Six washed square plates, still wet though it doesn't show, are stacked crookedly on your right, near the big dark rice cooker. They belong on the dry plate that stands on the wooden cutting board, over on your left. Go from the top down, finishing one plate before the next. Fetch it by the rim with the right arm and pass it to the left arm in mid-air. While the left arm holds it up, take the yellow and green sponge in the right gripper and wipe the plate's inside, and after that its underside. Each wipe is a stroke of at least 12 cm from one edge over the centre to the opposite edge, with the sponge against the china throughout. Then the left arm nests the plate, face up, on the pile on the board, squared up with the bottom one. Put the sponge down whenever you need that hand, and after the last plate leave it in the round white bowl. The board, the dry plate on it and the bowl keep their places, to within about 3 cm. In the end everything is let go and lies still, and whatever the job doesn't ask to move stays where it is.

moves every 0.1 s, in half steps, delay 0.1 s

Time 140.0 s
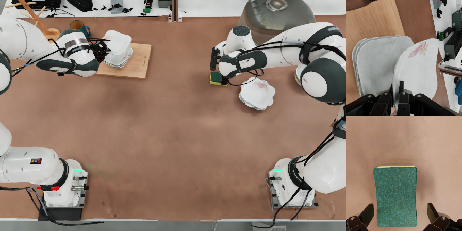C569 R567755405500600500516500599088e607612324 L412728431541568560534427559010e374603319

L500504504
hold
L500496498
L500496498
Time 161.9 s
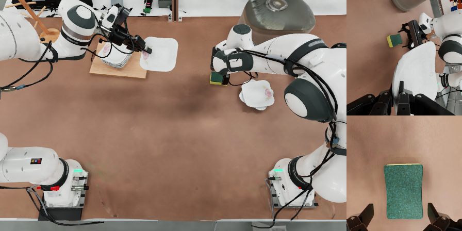C569 R567754401501600498518501598089e594612314 L472687396582555486548420465010e377596306

R496528514
R494512514504496504500
R496506512504496504500
R496504512502496504500
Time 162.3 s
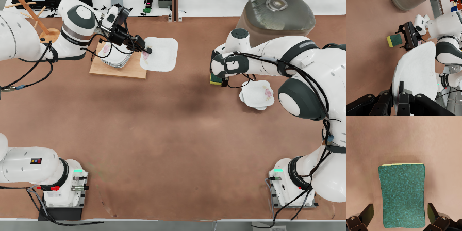C569 R567757402501600499518501598089e592614316 L472687396582555486548420465010e377596306

R498506510502496504460
R498506508502494504460
R498506508502496502460
R500506504502496500460
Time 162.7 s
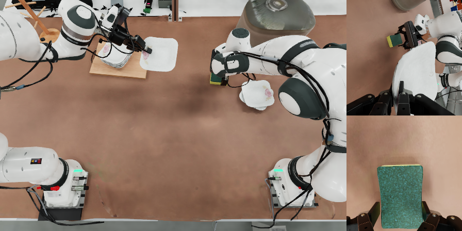C569 R567757403500600499517501599057e592614316 L472687396582555486548420465010e377596306

R500506502502498500460
R500506502500498500460
R500504500500500500460
R500502500500500500460
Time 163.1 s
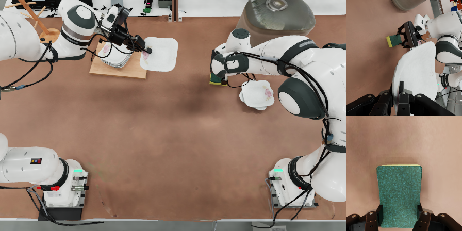C569 R567757403500600500516500599054e592614317 L472687396582555486548420465010e377596306

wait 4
R500492500
R500482500
R496452494502500506490
R494420486502500514490
R484374464504500534490
R478334438506500552490
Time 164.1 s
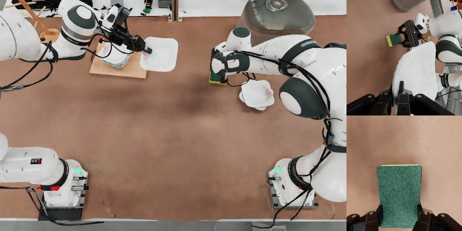C569 R564753405495600502516499599054e597610314 L473687396582555486548420465010e377596306

R472304400510500576490
R471290372514498592490
R489336382512498568490
R491340374512498560490 L510502498
